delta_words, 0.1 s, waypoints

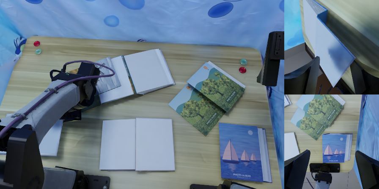R 294 408 196, 5 87 50, 100 -1 -8, 87. L -317 646 172, -74 67 5, 66 73 16, 57. Camera 719, -4 93 37, 100 4 0

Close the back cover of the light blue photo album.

L left 25 up 58 away 12 tipnear 4 cw 7 tipright 13 close 8
